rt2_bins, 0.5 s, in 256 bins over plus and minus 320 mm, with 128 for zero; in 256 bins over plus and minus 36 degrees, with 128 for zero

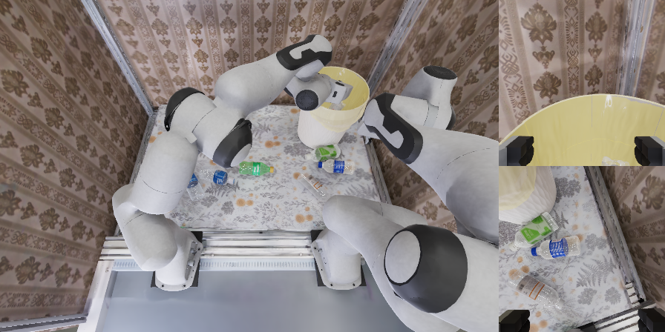R 272 -431 309, -2 -1 -100, -34 -94 2, 78. L 573 -294 331, 79 -48 -39, -52 -86 0, 76. Camera -169 6 952, 49 2 -87, 0 -100 -3

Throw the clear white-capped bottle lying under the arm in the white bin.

0 128 128 128 128 128 128 0 126 150 138 135 146 133 1
